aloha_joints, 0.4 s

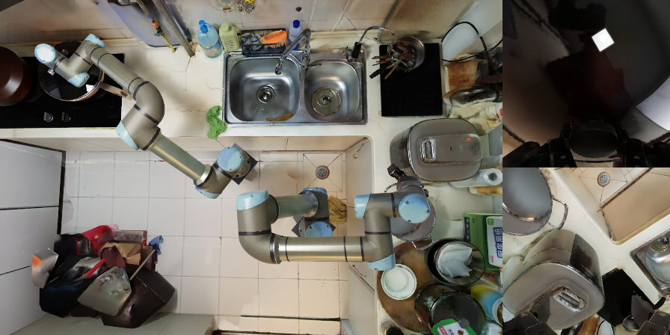R joints 45 -127 111 -96 -71 -41, 374 -321 417, 48 -1 -88, 0 100 -1, 88. L joints 181 -38 42 -125 -85 -4, -181 1202 229, -10 51 -85, -99 -15 3, 49. Camera 18 -5 1530, 1 12 -99, 65 -76 -9
[3.165, -0.668, 0.726, -2.179, -1.489, -0.073, 0.56, 0.781, -2.220, 1.932, -1.670, -1.234, -0.711, 1.00]

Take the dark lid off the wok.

[3.167, -0.682, 0.717, -2.149, -1.489, -0.071, 0.09, 0.781, -2.220, 1.932, -1.670, -1.234, -0.711, 1.00]
